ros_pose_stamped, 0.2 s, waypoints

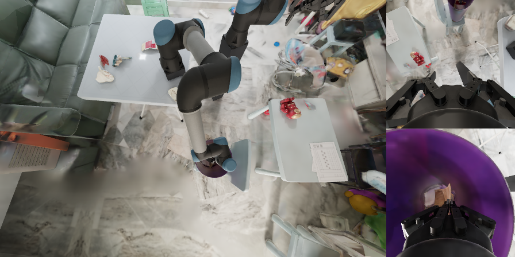R 677 -227 537, -30 -8 -95, -68 72 15, 2. L 332 240 1113, 1 -2 -100, -69 -73 1, 85. Camera 628 -359 1483, -21 8 -98, 41 91 -1
right_pose: {position: {x: 0.6771, y: -0.2274, z: 0.5373}, orientation: {x: 0.374, y: -0.914, z: -0.018, w: 0.154}}
right_gripper: {position: 0.0024}
left_pose: {position: {x: 0.3319, y: 0.2399, z: 1.1130}, orientation: {x: 0.929, y: -0.369, z: 0.010, w: 0.007}}
left_gripper: {position: 0.0849}

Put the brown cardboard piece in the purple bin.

right_pose: {position: {x: 0.6761, y: -0.2204, z: 0.4318}, orientation: {x: 0.356, y: -0.921, z: -0.015, w: 0.155}}
right_gripper: {position: 0.0003}
left_pose: {position: {x: 0.3319, y: 0.2399, z: 1.1129}, orientation: {x: 0.929, y: -0.369, z: 0.010, w: 0.007}}
